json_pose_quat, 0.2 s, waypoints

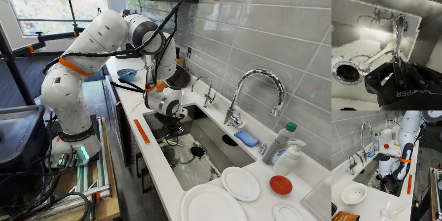R 489 111 43, -1 0 -100, -23 97 0, 9. Camera 132 -616 787, 32 76 -57, 93 -36 5
{"arm": {"position": [0.489, 0.111, 0.043], "rotation": [0.005, 0.116, -0.993, -0.001], "gripper": 0.009}}

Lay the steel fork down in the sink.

{"arm": {"position": [0.488, 0.113, 0.037], "rotation": [-0.001, 0.114, -0.993, 0.002], "gripper": 0.033}}
